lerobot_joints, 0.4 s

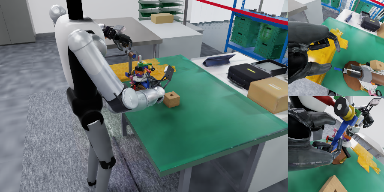R joints -28 -22 42 -67 -70 28 22, 397 -102 189, -25 92 30, 66 39 -64, 45, tips 78 128 72, 41 140 146, 26 100 68, 2 107 72, -20 113 68. L joints -24 50 -30 -106 18 -18 21, 398 245 249, 0 -71 -70, -97 18 -18, 42, tips 54 -121 97, 5 -138 150, -8 -97 68, -29 -99 69, -49 -97 67. Camera -161 -1176 768, 38 77 -51, 90 -44 0
{"right_j1.pos": -27.9, "right_j2.pos": -22.1, "right_j3.pos": 42.0, "right_j4.pos": -67.0, "right_j5.pos": -69.7, "right_j6.pos": 28.1, "right_j7.pos": 22.4, "right_grip.pos": 43, "right_thumb_x.pos": 77.9, "right_thumb_y.pos": 127.8, "right_thumb_z.pos": 72.4, "right_index_x.pos": 41.0, "right_index_y.pos": 139.7, "right_index_z.pos": 145.8, "right_middle_x.pos": 25.9, "right_middle_y.pos": 99.5, "right_middle_z.pos": 68.3, "right_ring_x.pos": 1.7, "right_ring_y.pos": 106.8, "right_ring_z.pos": 71.6, "right_little_x.pos": -20.5, "right_little_y.pos": 113.1, "right_little_z.pos": 67.7, "left_j1.pos": -23.6, "left_j2.pos": 50.3, "left_j3.pos": -29.6, "left_j4.pos": -106.0, "left_j5.pos": 17.9, "left_j6.pos": -17.7, "left_j7.pos": 20.9, "left_grip.pos": 44, "left_thumb_x.pos": 54.1, "left_thumb_y.pos": -120.8, "left_thumb_z.pos": 96.8, "left_index_x.pos": 4.9, "left_index_y.pos": -137.7, "left_index_z.pos": 149.9, "left_middle_x.pos": -8.4, "left_middle_y.pos": -96.6, "left_middle_z.pos": 67.7, "left_ring_x.pos": -29.4, "left_ring_y.pos": -99.3, "left_ring_z.pos": 69.4, "left_little_x.pos": -49.2, "left_little_y.pos": -97.3, "left_little_z.pos": 67.4}

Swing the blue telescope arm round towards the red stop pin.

{"right_j1.pos": -22.7, "right_j2.pos": -26.1, "right_j3.pos": 42.8, "right_j4.pos": -76.0, "right_j5.pos": -69.7, "right_j6.pos": 24.3, "right_j7.pos": 20.5, "right_grip.pos": 48, "right_thumb_x.pos": 77.2, "right_thumb_y.pos": 128.2, "right_thumb_z.pos": 71.9, "right_index_x.pos": 40.9, "right_index_y.pos": 138.9, "right_index_z.pos": 145.5, "right_middle_x.pos": 25.9, "right_middle_y.pos": 99.4, "right_middle_z.pos": 68.5, "right_ring_x.pos": 1.6, "right_ring_y.pos": 106.9, "right_ring_z.pos": 71.4, "right_little_x.pos": -20.5, "right_little_y.pos": 113.1, "right_little_z.pos": 67.7, "left_j1.pos": -23.6, "left_j2.pos": 50.3, "left_j3.pos": -29.6, "left_j4.pos": -106.0, "left_j5.pos": 17.9, "left_j6.pos": -17.7, "left_j7.pos": 20.9, "left_grip.pos": 47, "left_thumb_x.pos": 53.9, "left_thumb_y.pos": -121.0, "left_thumb_z.pos": 96.4, "left_index_x.pos": 5.0, "left_index_y.pos": -137.6, "left_index_z.pos": 149.9, "left_middle_x.pos": -8.4, "left_middle_y.pos": -96.6, "left_middle_z.pos": 67.7, "left_ring_x.pos": -29.4, "left_ring_y.pos": -99.3, "left_ring_z.pos": 69.3, "left_little_x.pos": -49.2, "left_little_y.pos": -97.4, "left_little_z.pos": 67.3}
